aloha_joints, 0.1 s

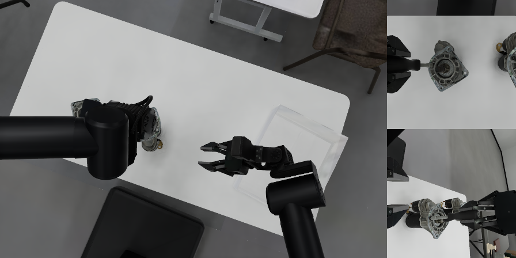R joints -69 -51 80 -84 -52 10 73, 452 -121 285, -26 82 -50, 96 21 -17, 35. L joints -114 18 -113 -92 -105 -63 35, 472 53 299, 4 -10 -99, 99 14 3, 23. Camera 430 -98 1156, 9 4 -99, 36 -93 0
[-1.989, 0.311, -1.977, -1.603, -1.838, -1.106, 0.602, 0.22, -1.212, -0.895, 1.393, -1.473, -0.909, 0.173, 1.272, 0.33]

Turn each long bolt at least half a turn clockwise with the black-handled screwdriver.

[-2.023, 0.325, -2.046, -1.662, -1.988, -0.972, 0.743, 0.00, -1.212, -0.895, 1.393, -1.473, -0.909, 0.173, 1.272, 0.33]
